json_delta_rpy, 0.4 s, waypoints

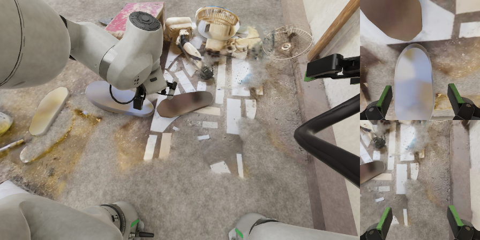R 350 -293 384, 47 0 -88, -2 -100 -1, 90. L 440 197 128, 4 25 -97, -99 12 -1, 91. Camera 72 -2 700, 44 7 -90, 8 -100 -4

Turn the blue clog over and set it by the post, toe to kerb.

{"left": {"position": {"x": 10.9, "y": 4.0, "z": -15.1}, "rotation": {"roll": 1.0, "pitch": 0.5, "yaw": -3.5}}}
